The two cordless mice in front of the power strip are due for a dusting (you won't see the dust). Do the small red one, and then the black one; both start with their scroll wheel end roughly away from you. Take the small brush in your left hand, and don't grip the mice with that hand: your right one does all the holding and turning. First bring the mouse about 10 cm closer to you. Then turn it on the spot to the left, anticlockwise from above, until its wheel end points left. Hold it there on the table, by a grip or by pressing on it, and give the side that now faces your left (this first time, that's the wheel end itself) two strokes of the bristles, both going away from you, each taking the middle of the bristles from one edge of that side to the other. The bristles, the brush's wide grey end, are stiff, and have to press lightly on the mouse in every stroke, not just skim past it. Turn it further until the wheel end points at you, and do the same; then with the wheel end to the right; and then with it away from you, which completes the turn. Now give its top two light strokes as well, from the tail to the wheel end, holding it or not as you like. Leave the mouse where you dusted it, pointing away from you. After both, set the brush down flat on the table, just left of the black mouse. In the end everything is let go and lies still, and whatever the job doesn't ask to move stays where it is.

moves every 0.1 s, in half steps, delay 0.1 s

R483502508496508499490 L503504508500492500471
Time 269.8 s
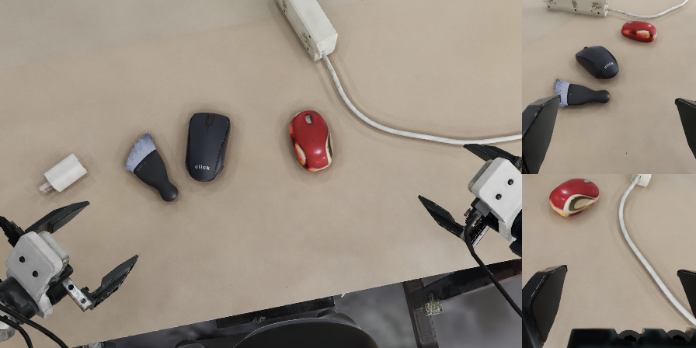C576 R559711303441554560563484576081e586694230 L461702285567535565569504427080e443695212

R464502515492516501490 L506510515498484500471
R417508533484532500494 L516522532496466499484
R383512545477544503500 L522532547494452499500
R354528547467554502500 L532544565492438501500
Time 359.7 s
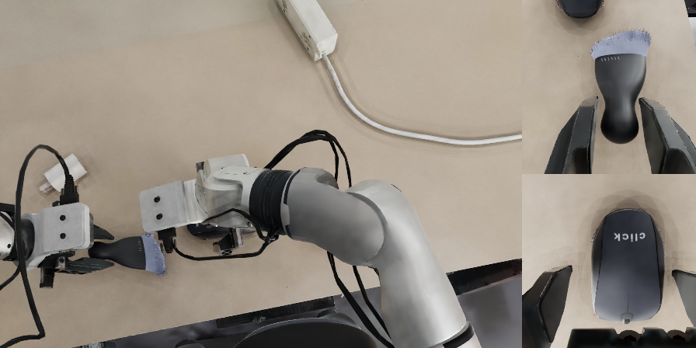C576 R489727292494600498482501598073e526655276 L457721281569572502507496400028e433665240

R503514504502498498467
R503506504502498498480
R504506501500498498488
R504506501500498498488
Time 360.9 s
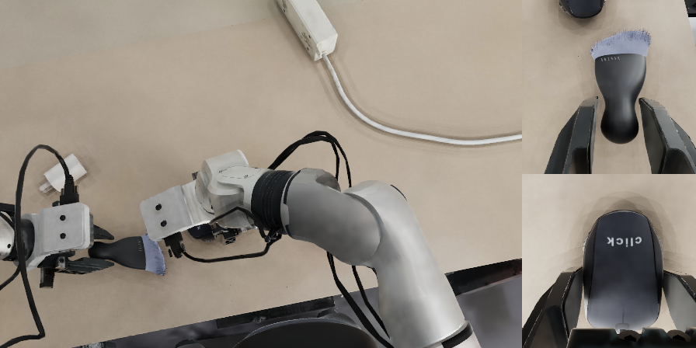C576 R488728292494600497455500589053e526657277 L457721281569572502507496400028e433665240

R513500494501382496490
R513500494501376496490e517522510
R513500496500374498490e511532510
R510500497502384498490
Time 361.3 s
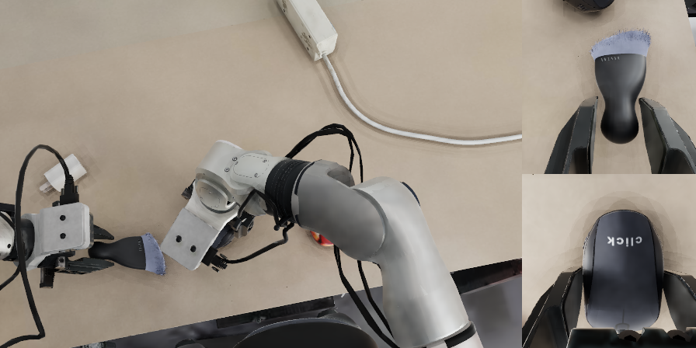C576 R490728291497600494408500539053e527659277 L457721281569572502507496400028e433665240

R508500497502394498490
R508500499500422498490
R508500501500444498490
R506502501500472498490
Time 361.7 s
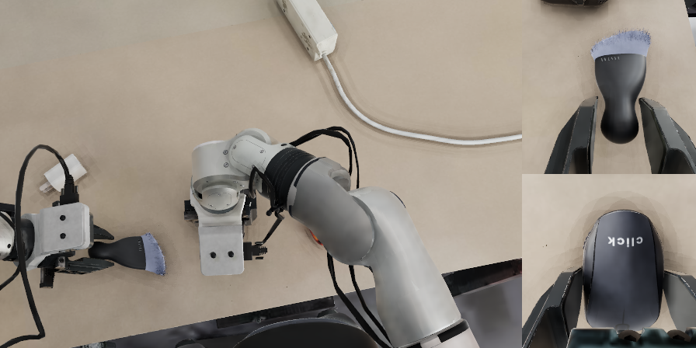C576 R491728290500600494401499487053e526664277 L457721281569572502507496400028e433665240

R504504501500488498490
R502504498500498498516
R502504498500500500516
R500502498498500500511
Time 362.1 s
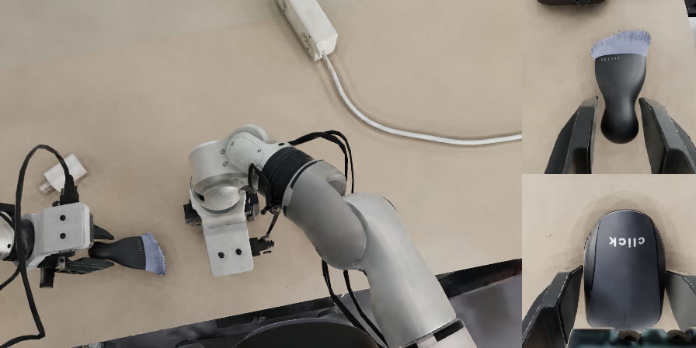C576 R491729290501600494402500481066e525666276 L457721281569572502507496400028e433665240

hold
R500496502
hold
R496498497
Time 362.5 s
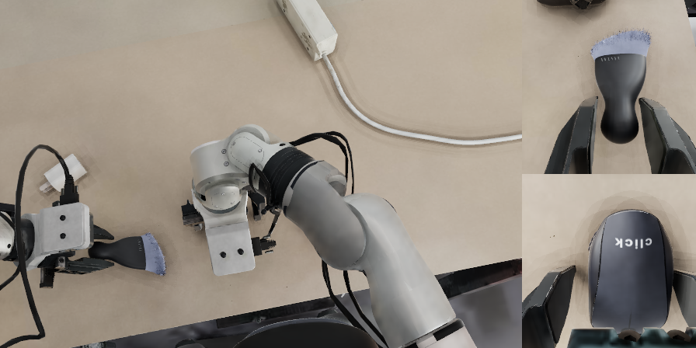C576 R492730290502600494402501481067e525666276 L457721281569572502507496400028e433665240

R496474499
R496450501
R497448492510500503500
R498458484522500505500
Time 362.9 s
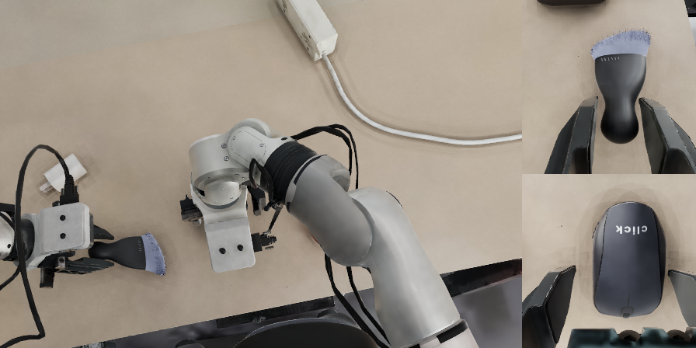C576 R491722292501600497402500482067e526661277 L457721281569572502507496400028e433665240

R502484482518498502460
R508510487506498499460e514490504
R503518494500500500466e509516507 L518504500496506501490
R498512498500500500485 L534506501494512503490
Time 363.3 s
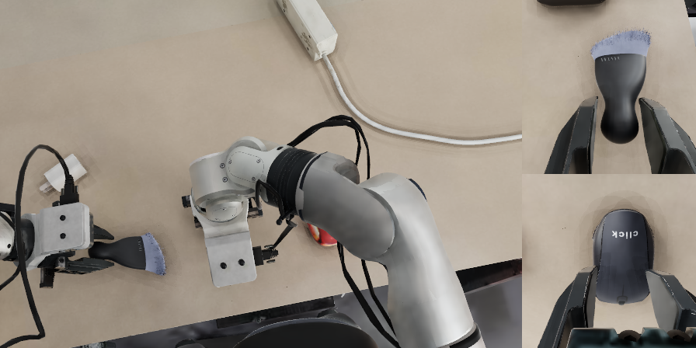C576 R492721289499600503402500482025e529653277 L458721281569572501506495400028e433665241

R498510500502498500495 L560512502489522507490
R500512500 L574516502487530508490
R500514502 L569516499487528508490
R500518500 L553512499489522509490
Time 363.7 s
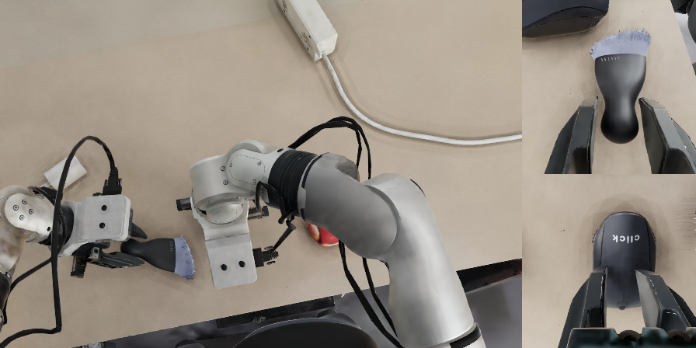C576 R492722289500600505402500481020e529654277 L470723281567573486491489401028e435666246

R500518498 L526506499493512507490
R503518496 L510502501497506504490
R503518496
R503518496
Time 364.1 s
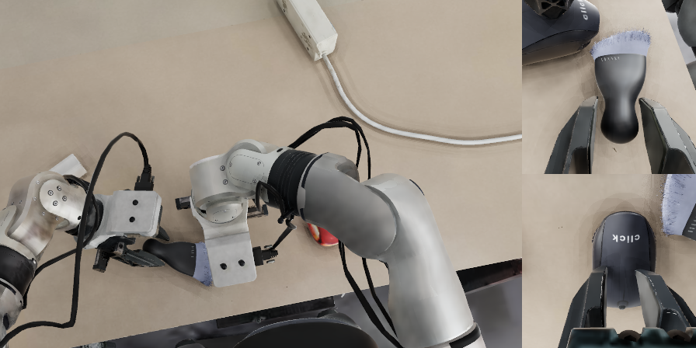C576 R491722290499600505402500481020e529654277 L473724281564574480487485402028e437667249

R503516496
R503516494 L504500503
R505518495 L502498502
R505518495
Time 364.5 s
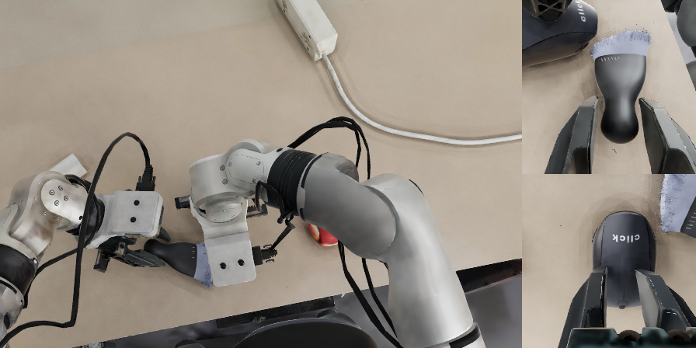C576 R491722290499600505402500481020e529654277 L474724281564574480486485402028e437667249

R505516495
R505516495
R503518494
R505518495
R505516495
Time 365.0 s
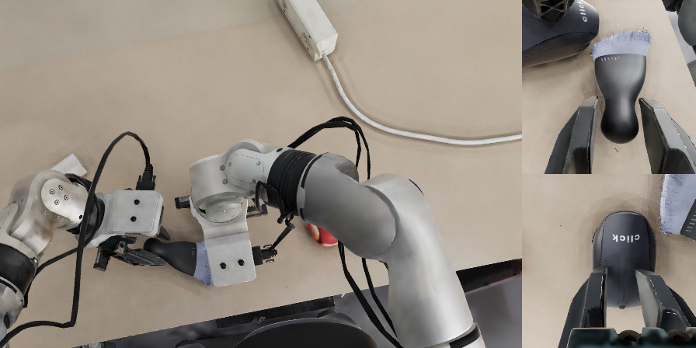C576 R491722290499600506402500481020e529654277 L474724281564574480486486402028e437667250

R505518493 L505498509499500506490
R505518493 L510496517498500512490
R505516493 L510498517499498510490
R505516493 L506502513499498506490
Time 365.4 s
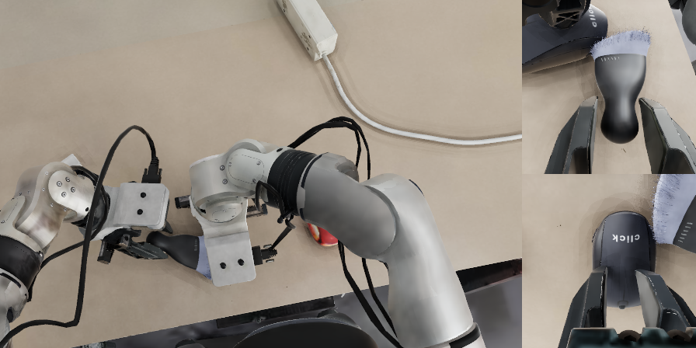C576 R491722290499600506402500481020e529654277 L475723284560577480487485402028e438667251

R505518493 L497504522500494502490
R505518493 L489502535502494500490
R505516493 L481500548506490501490
R505516493 L483496552508490499490
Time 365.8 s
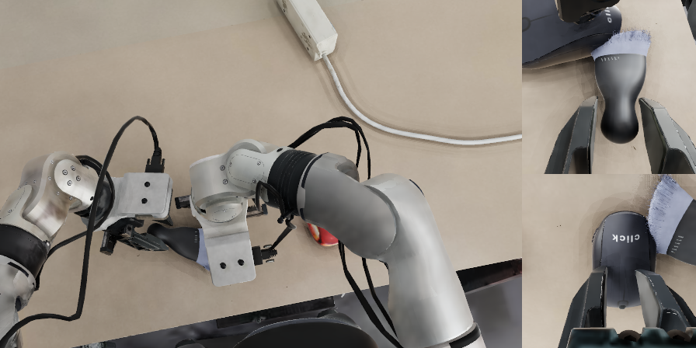C576 R491722290499600506402500481020e529654277 L473724287560578481489484402028e440668254

R505518493 L487494553508490499490
R505516493 L489492555508490499490
R505516493 L491492555508490499490
R505518493 L491492555508490499490
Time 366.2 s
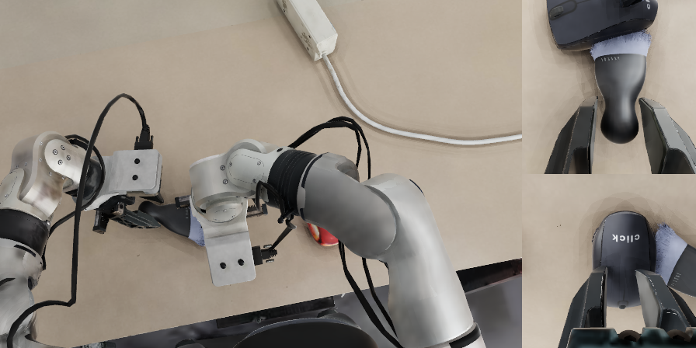C576 R491722290499600506402500481020e529654277 L471724295559579485495486401028e443670258

R505518493 L493492556508490497490
R503516492 L490492557510488497490
R503516492 L493492556510488497490
R503518490 L493490556510490499490
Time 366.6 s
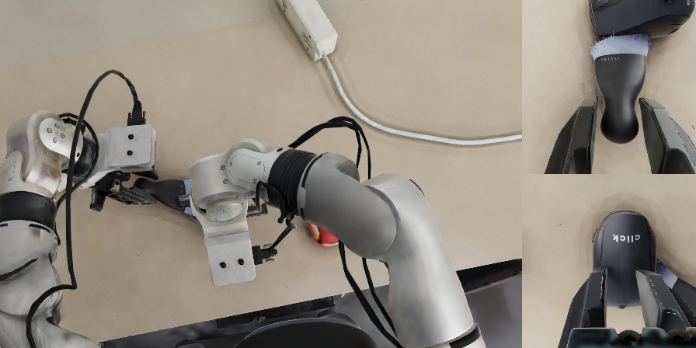C576 R491722291499600506402500481020e529654277 L469724303560580491500489401028e449673264

R503518490 L483482536506492499490
R503518490 L469474520506494499490
R502516488 L472474470500504498490
R502516488 L483480429496512499490
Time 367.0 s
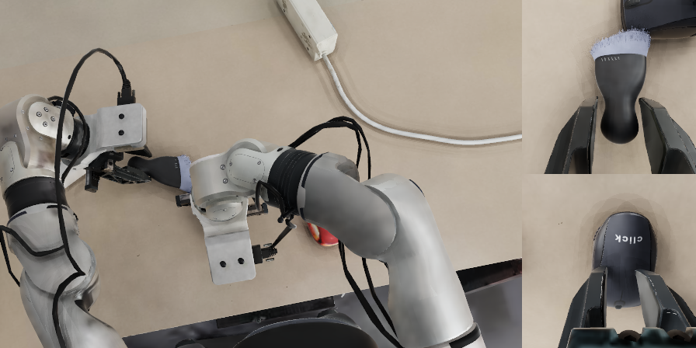C576 R491722291499600506402500482020e529654277 L465721308561579497504493400028e451673265

R502518488 L515492401488522498490
R502516488 L546508395484526496490
R502516488 L554524400486522496490
R504518488 L558536401488520496490
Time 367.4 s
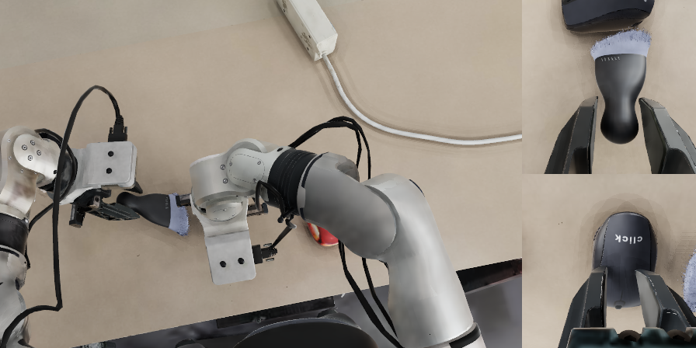C576 R491722291499600506402500482020e529654277 L467720291560579487494488401028e440667255

R502516488 L553530436492516497490
R502516488 L540516471494508499490
R502516488 L522508499
R504518488 L513504506
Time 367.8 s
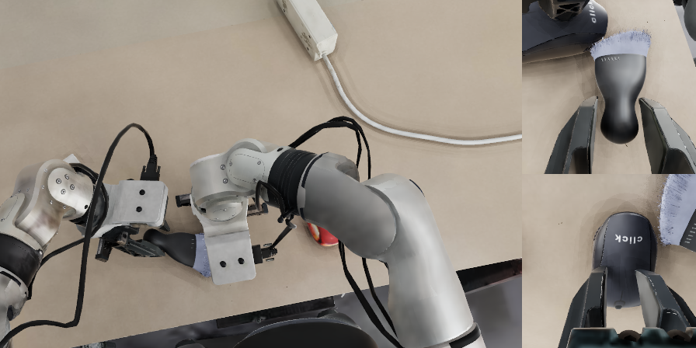C576 R492722291499600506402500482020e529654277 L474723284560578480487485402028e438666252

R502516488 L499502522502496500490
R502516488 L489500535504492501490
R502516488 L484498546506490501490
R504518488 L485496550506490499490
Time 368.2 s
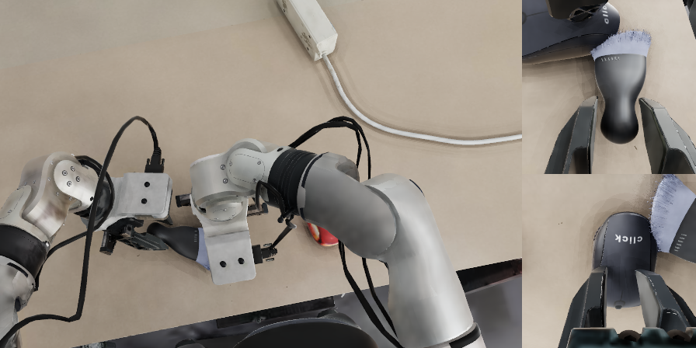C576 R492722291499600506402500482020e529654277 L474724288559578482490485402028e439667254

R504518488 L485494550506490499490
R502516488 L487492555508490499490
R501516490 L489492553508490497490
R501516490 L489494553506490497490
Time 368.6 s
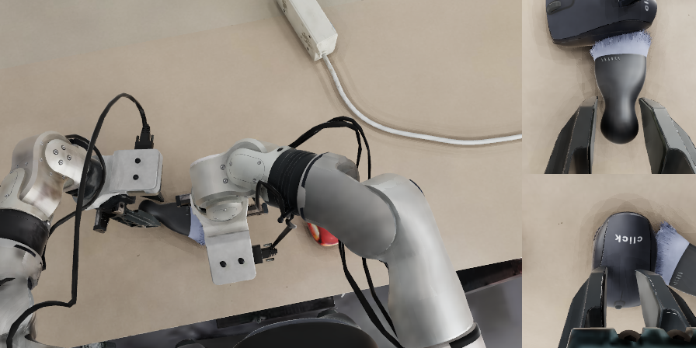C576 R492722291499600506402500482020e529654277 L471724296559579486494487401028e443670258

R502518488 L491492553506490497490
R502516488 L489492553508488499490
R504516488 L491492553508488499490
R502518488 L491492551508490499490
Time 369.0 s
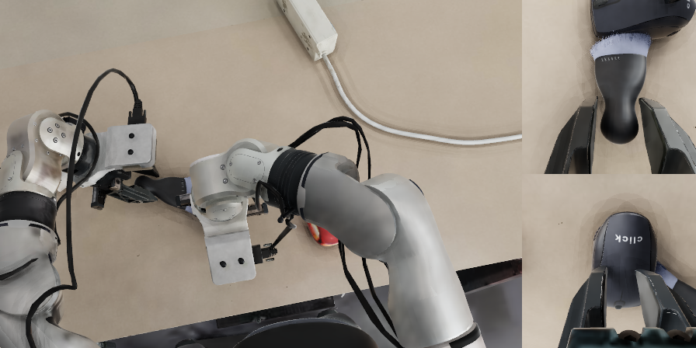C576 R492722291499600506402500482020e529654277 L470724304560579491499489401028e449672264

R502518488 L479484536506492499490
R502516488 L465474520506494499490
R502516488 L471478506
R502516488 L484490500
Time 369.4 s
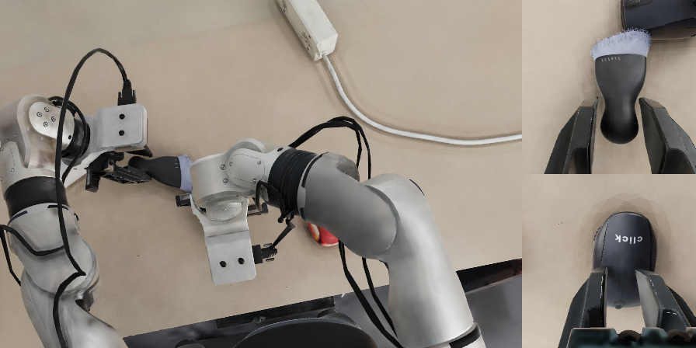C576 R492722291499600506402500482020e529654278 L466722308561579496503492400028e455675268

R504516488 L494496501
R502516488 L496496503
R502518488 L496498503
R502516488 L496498503
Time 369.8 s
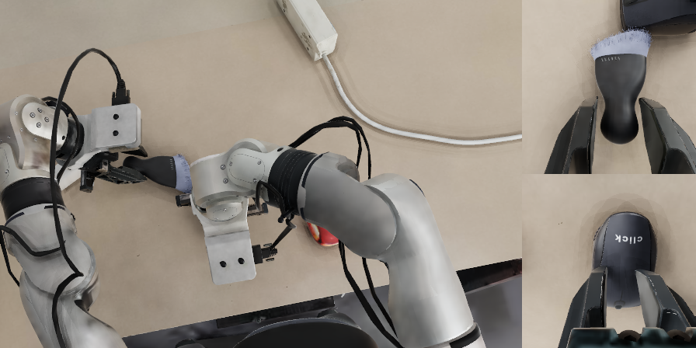C576 R492722291499600506402500482020e529654278 L466721308561579496503493400028e455674268

R502516488 L496498501
R502518488
R502516488
R502516488
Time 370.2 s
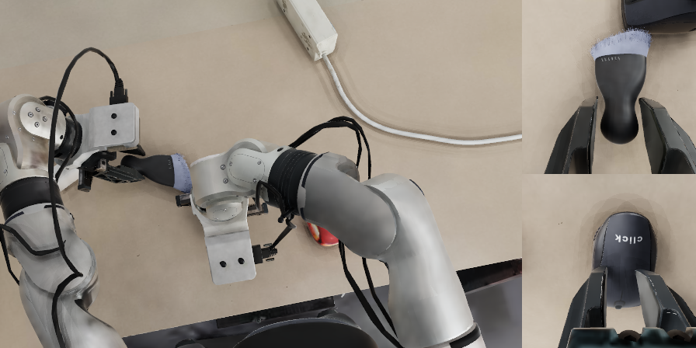C576 R492722291499600506402500482020e529654277 L466721308561579496503493400028e452673266

R502518488
R502518488
R502516488
R499502496 L493486465
R494486503 L485472429498502500490
R494484501492508501520 L500470397494508499490
R492484499487518506520 L526478399495514495490
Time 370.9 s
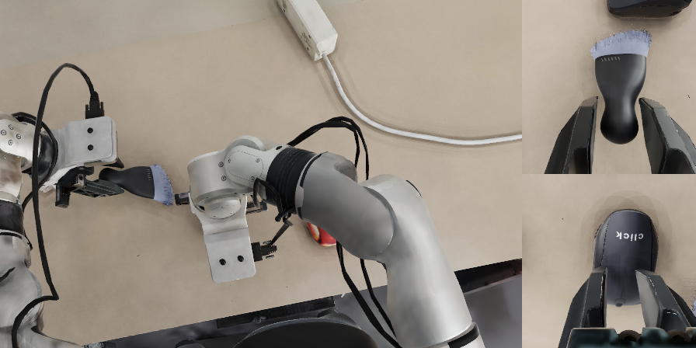C576 R491721292500600506402501482029e529655278 L460717298559580497505492400028e442667257

R495486495478540515510 L520484426497512496490
R496484497473558521500 L519490450499508496490
R499484494464576525500 L515496478
R498486488458586529500 L507498491
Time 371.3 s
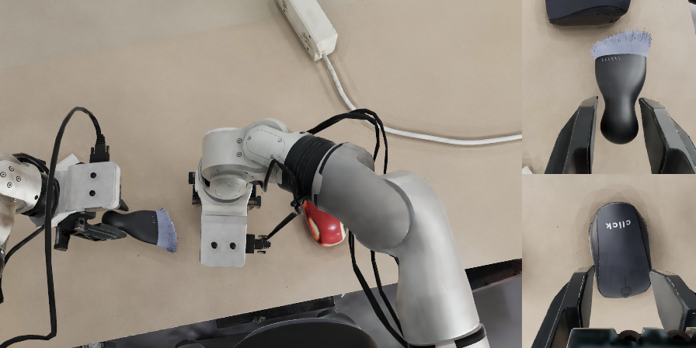C576 R492718293490599494401491514039e535655279 L462714288560580493501491400028e436661247

R497492490453596532500 L506500501
R497498490451598534500e577522510
R495504489451596534500e576532508
R491504493455594534500
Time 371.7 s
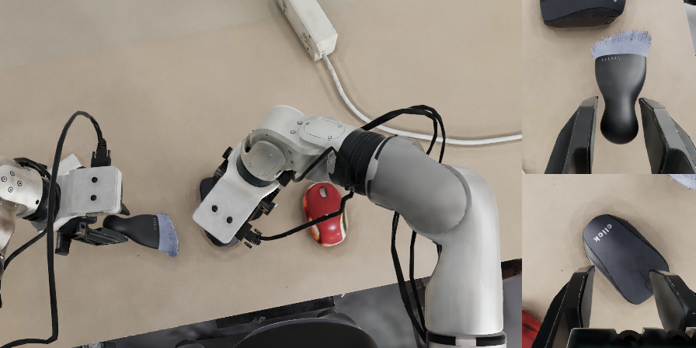C576 R494718293464591482431487571039e547657281 L463714287560579493500490400028e435661246

R487504492462582529500
R489506492464572527500
R487504492473552521500
R487500492482536516500
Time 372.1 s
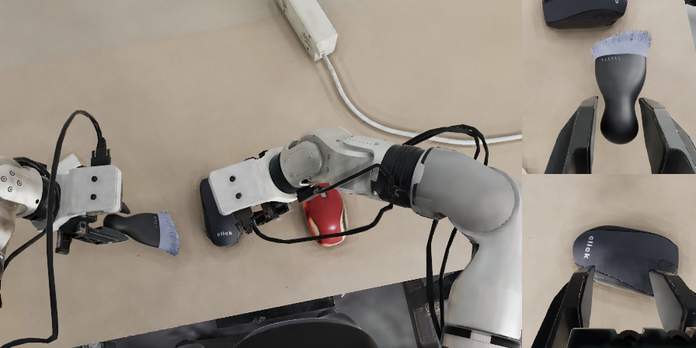C576 R494721294443581487473497596039e556662281 L463714288561579493500491400028e435661247

R487500492490518511500 L506496497498506502490
R491504493495508507500 L515490496496508503490
R493508495 L548498488493514505490
R495510495 L577508480491518507490
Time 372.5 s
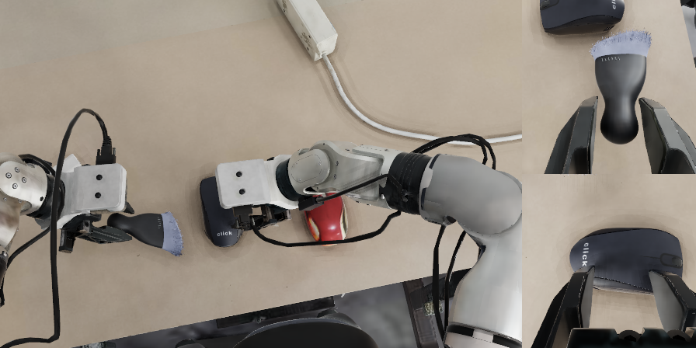C576 R493722294439579489482499598039e558664280 L466713287560579489497489401028e436661248

R499514494498498502493 L578518478489518507490
R503518492498498500493 L563520480491514507490
R505516493498498498495 L532512490495508505490
R505516491 L511504495
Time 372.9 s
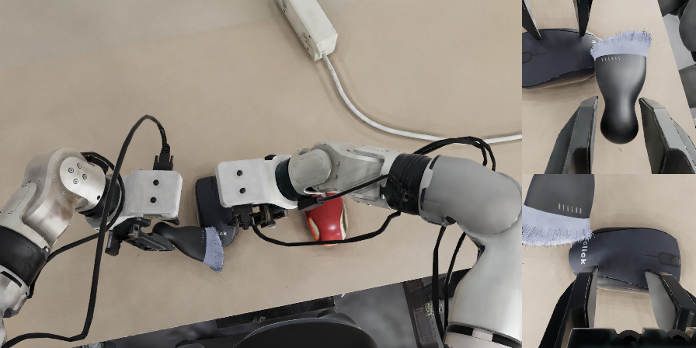C576 R492722294436576489482499598033e558665280 L479716284557580479488483402028e438661252

R505516491497498496500
R505516491497498496500
R505516491
R506516489
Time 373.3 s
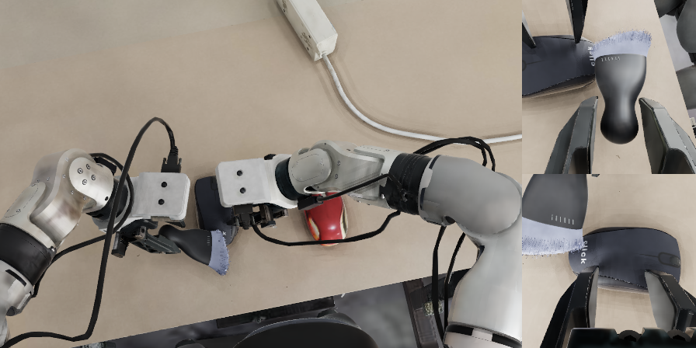C576 R492722294436576489481499598033e558665280 L479716284557580479488483402028e438661252

R506516489
R508516489
R508516489
R507516491
R507516491
R507516491
R506516489
R506516489 L493508505
R508516489497500494500 L488514511498498500490
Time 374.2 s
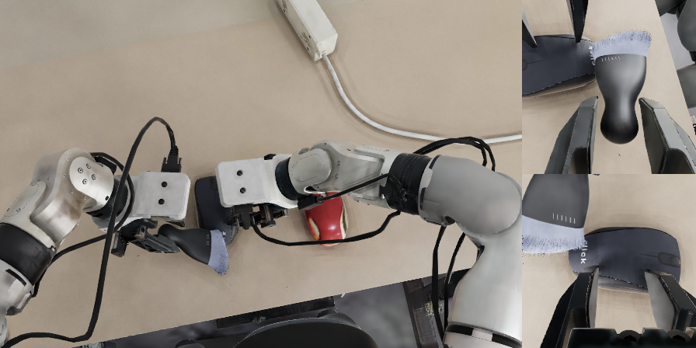C576 R492722294436576489481499598033e558665280 L479716284556580479487484402028e438661253

R506516489497500496500 L488516513
R507516491 L490516513500496500490
R507516493 L491506523502494500490
R507516491497500494500 L489498537504492501490
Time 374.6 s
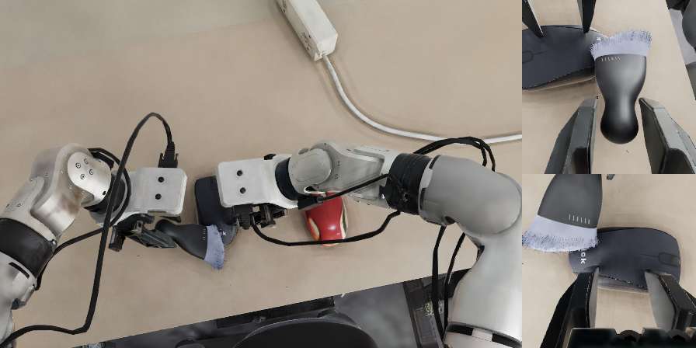C576 R492722294436576489481499598033e558665280 L477718286556580480488483402028e439663254

R508516489497500494500 L486494545504490501490
R506516489497498496500 L485490552506488501490
R507516491 L486492557508488501490
R507516491 L486494559510486501490
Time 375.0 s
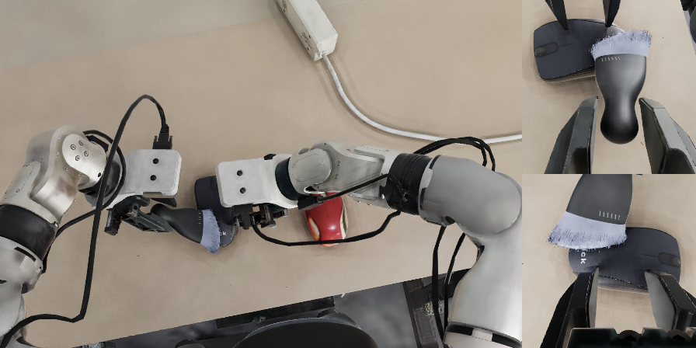C576 R492722294436576489481499598033e558665280 L476717293556581482491484402028e442664258

R507516491497500494500 L485500554508486501490
R505516491 L483502554508486501490
R506516489497500494500 L483508552508488501490
R506516489497500496500 L481512554508486503490
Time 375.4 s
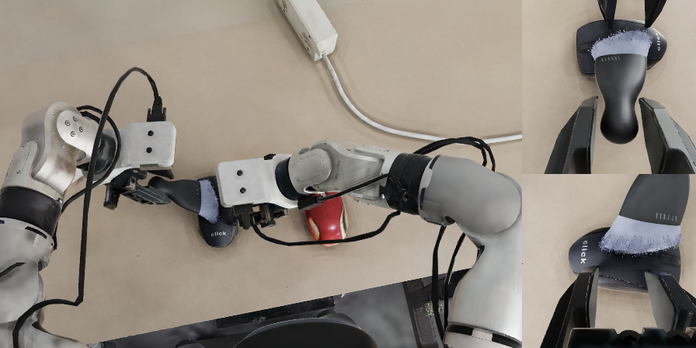C576 R492722294436576489481499598033e558665280 L475717302558581489497488401028e446666262

R508516489 L481514548506488503490
R507516491 L480512546504488503490
R507516491497500494500 L482488530502490502490
R507516491497500494500 L482464516502492502490
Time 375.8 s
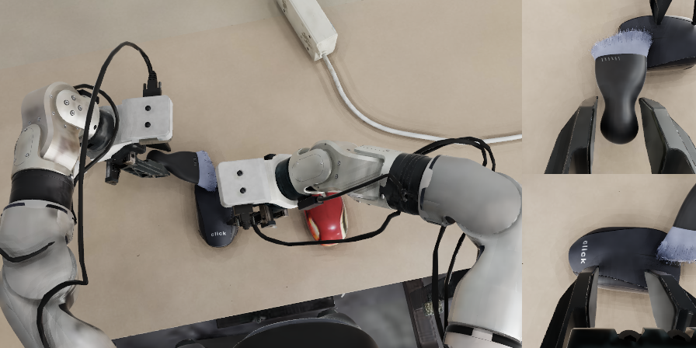C576 R492722294436576489481499598033e558665280 L474718310557582494502491400028e450668266

R507516491497500494500 L494460469498502502490
R507516491497500496500 L511470433492512499490
R507516491 L523486406488516496490
R505516491497500494500 L537498402489520494490
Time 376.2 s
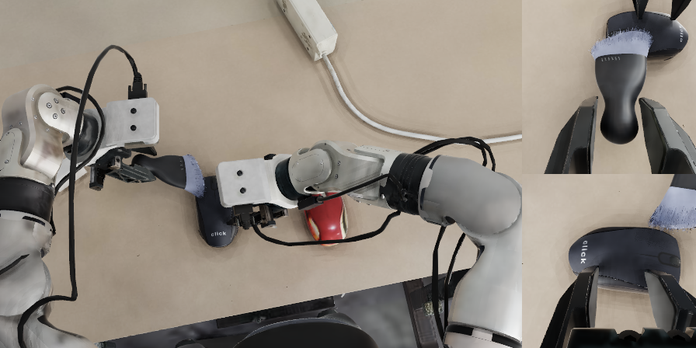C576 R492722294436576489481499598033e558665280 L472712301556582490499488401028e445663261

R506516489497500494500 L533514402490520497490
R508516489497500494500 L534528400488520496490
R508516489497500496500 L525536433490514497490
R507516491 L514536468494506497490
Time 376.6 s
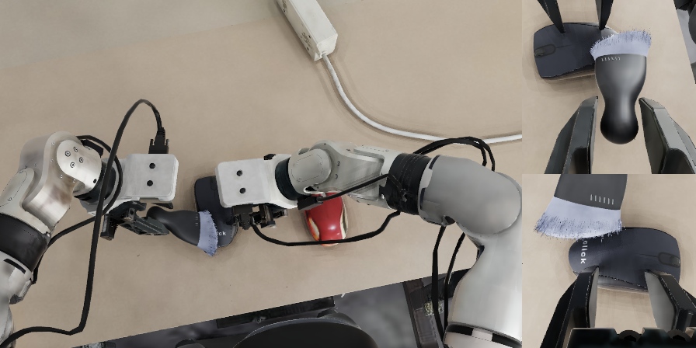C576 R492722294436576489481498598033e558665280 L476716286555581480489483402028e439662254

R507516491497500496500 L504528499
R507516491497500494500 L497522508
R507516491497500494500 L493508525502494500490
R507516491497500496500 L489498537504490501490
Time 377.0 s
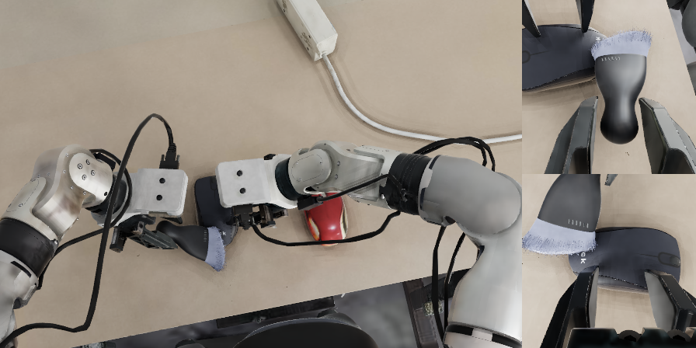C576 R492722294436576489481498598033e558665280 L478719286556580478487483402028e440663255

R507516491497500496500 L486494547506488501490
R508516489497498496500 L484492558510484501490
R506516485495498495500 L484494560510484501490
R506516487495498493500 L485496565512484502490
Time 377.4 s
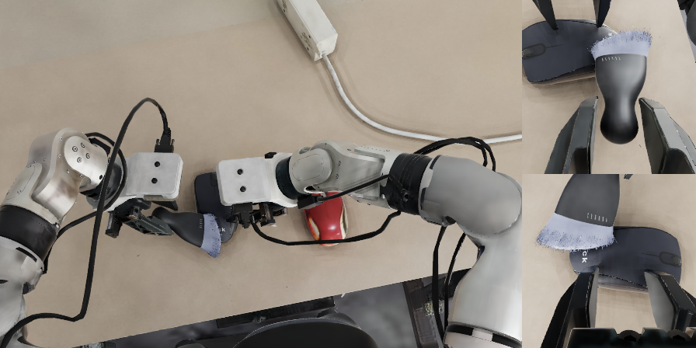C576 R492722295436576491483497598032e558665280 L476718291556580479490482402028e442665258

R506514487495498495500 L485500567512484502490
R506514485495498495500 L484504560510484503490
R506514485495498495500 L481510554508486503490
R506514485495498495500 L481514554508486503490
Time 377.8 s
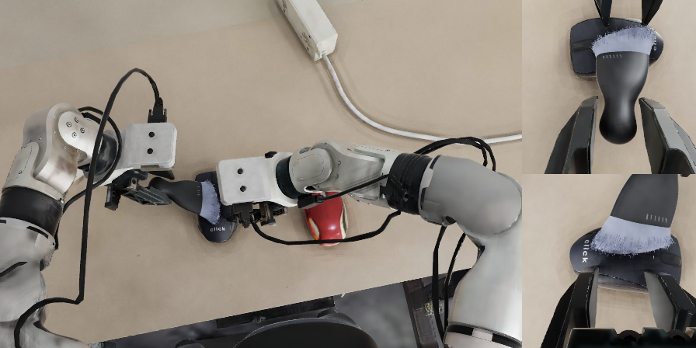C576 R492722295436576491483497598032e558665280 L475718301558581487496487401028e447667263

R506516485495498495500 L479514554508486503490
R506514485495498495500 L478512545504486503490
R506514485495498495500 L480484530502490502490
R506514485495498495500 L482456514502494502490
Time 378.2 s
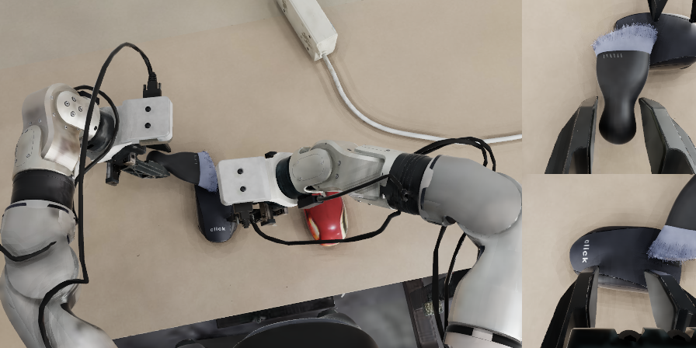C576 R492722295436576491483497598032e558665280 L473719310557582494503491400028e451668267

R495498489495506495509 L482452500
R487482494497514496509 L483464492
R487484494496512497506 L491484493
R485484494497506504500 L496492497
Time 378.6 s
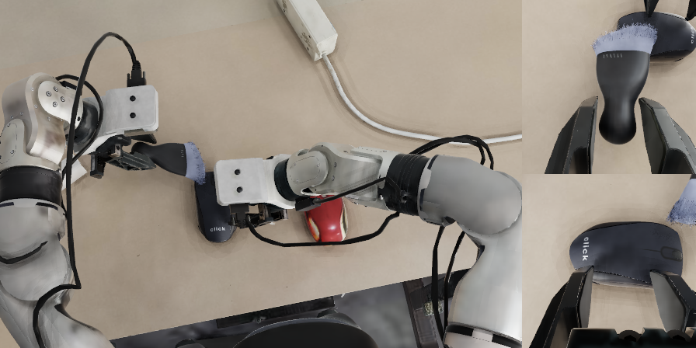C576 R493722295440580494488499599041e558664281 L470713309556583495504491400028e451666266

R486484496499500506500 L500496502
R486484498499498506500 L500496502
R488484498501498506500 L500496502
R488484498501498506500 L500496502
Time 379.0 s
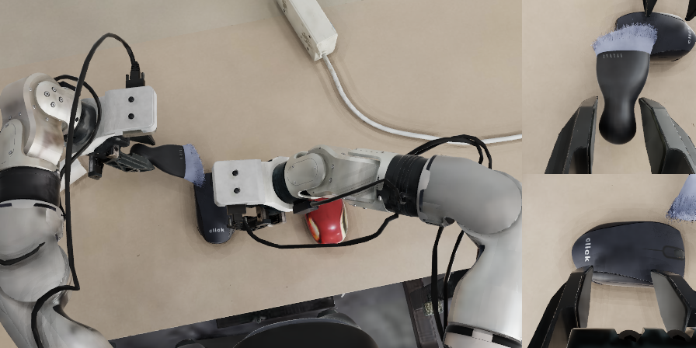C576 R492722294439579493488500599041e558663281 L470713309556583494503491400028e450666266

R490486501 L500496502
R492490501 L500496502
R496494501
hold
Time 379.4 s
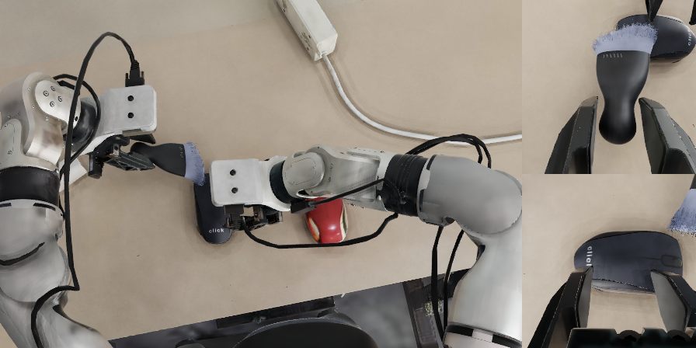C576 R491720294438578493488499599041e557663281 L470712309557582495503492400028e450666266

hold
hold
hold
R504484501500500500522 L492496497503486496490
R508466501500500500522 L484492496507476495490
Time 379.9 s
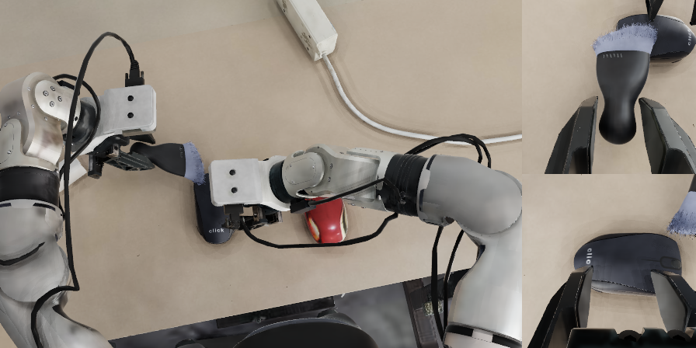C576 R491719295437578494488499599051e559662280 L469712310557582497506492400028e447665263

R538444501498500500512 L483500476512454487490
R565432499 L487512460517440482490
R589436498 L494526439519430478490
R598448491 L511534433521434477490
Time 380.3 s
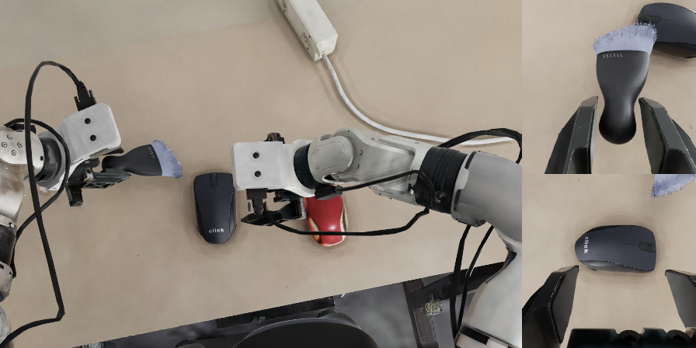C576 R501707297437577495490499599063e566655276 L460713304557577528543501410028e437661247

R580470492 L519542432524432475490
R559486494 L523544436527430475490
R531500494 L525546447527430475490
R516504498 L524544457527428475490
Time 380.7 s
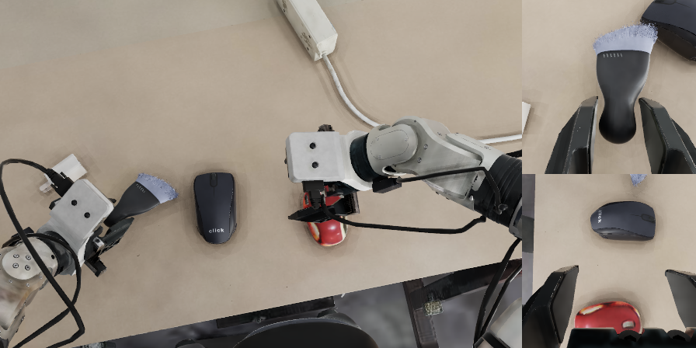C576 R512702296436577493489500599063e575652270 L460723291544565562579505439028e432660232

R506508499 L519532476523442481490
R506506501 L516520486516456486490
R506506501 L511514493509478493490
R504506501 L510520489503492496490
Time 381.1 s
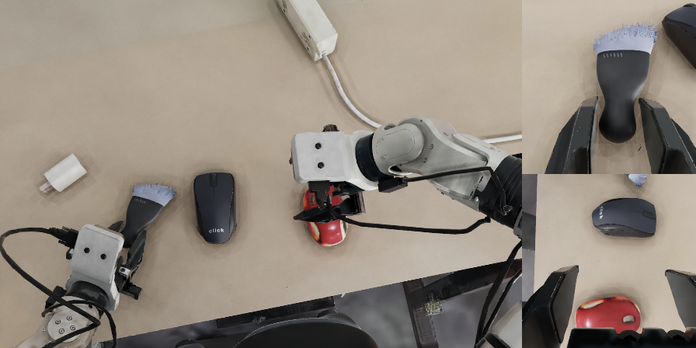C576 R513702296437577492488500599063e575652270 L462727290527554580594503467028e432665231

R504504501 L508520489
L504522488
L506516487
L508510487
